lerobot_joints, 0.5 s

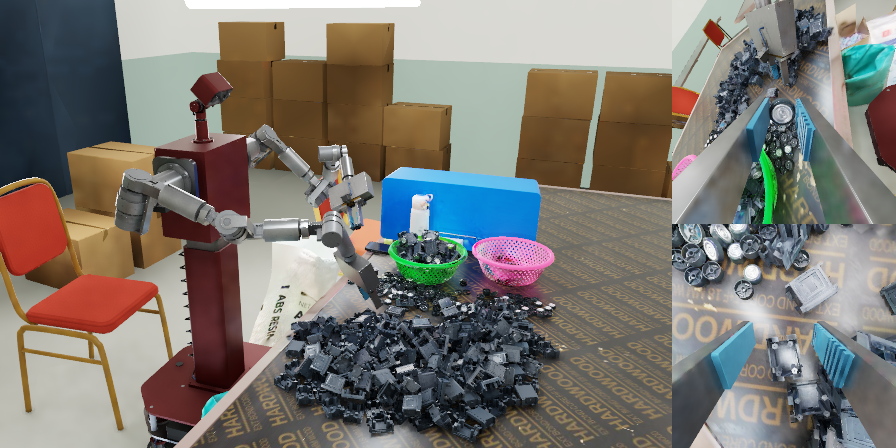R joints -20 92 53 -29 48 71 -33, 598 -106 56, 28 34 -90, 76 -65 -1, 52. L joints -131 -75 132 -116 -47 75 37, 482 98 206, 39 -71 -58, -86 -6 -51, 23. Camera 1034 -1616 863, -32 88 -34, 94 34 0
{"right_j1.pos": -20.4, "right_j2.pos": 91.5, "right_j3.pos": 52.6, "right_j4.pos": -29.0, "right_j5.pos": 48.2, "right_j6.pos": 71.2, "right_j7.pos": -32.7, "right_grip.pos": 70, "left_j1.pos": -130.6, "left_j2.pos": -74.5, "left_j3.pos": 131.9, "left_j4.pos": -115.7, "left_j5.pos": -47.0, "left_j6.pos": 74.9, "left_j7.pos": 36.6, "left_grip.pos": 31}

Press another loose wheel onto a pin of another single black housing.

{"right_j1.pos": -21.7, "right_j2.pos": 91.1, "right_j3.pos": 52.3, "right_j4.pos": -29.4, "right_j5.pos": 48.2, "right_j6.pos": 69.9, "right_j7.pos": -33.2, "right_grip.pos": 70, "left_j1.pos": -130.6, "left_j2.pos": -74.5, "left_j3.pos": 131.9, "left_j4.pos": -115.7, "left_j5.pos": -47.0, "left_j6.pos": 74.9, "left_j7.pos": 36.5, "left_grip.pos": 0}
